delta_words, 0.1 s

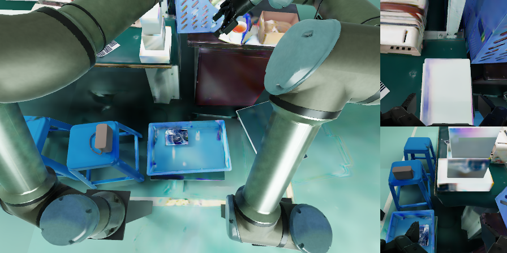R 115 549 678, -64 77 0, 0 0 100, 88. L -154 502 741, -1 94 34, 100 1 0, 88. Camera 1522, 2 92 38, 100 -2 0

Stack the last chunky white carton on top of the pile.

R right 0 L up 16 near 6 tipaway 0 open 1
